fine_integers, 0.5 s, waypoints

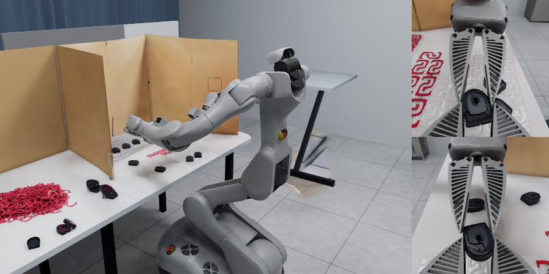R 264 1 78, 5 82 -57, 100 -5 0, 37. L 263 39 85, -4 -82 -57, -100 5 1, 37. Base. Camera -962 1443 818, 56 -76 -34, -80 -59 0
26424,56,7770,-16931,-16040,-8849,3723,26267,3895,8520,15917,-16663,8302,3731,0,0,0

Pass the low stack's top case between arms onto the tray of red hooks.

27251,-1682,8758,-16876,-15940,-8750,3305,26947,5172,9724,16431,-16195,8855,5596,-1,0,-7
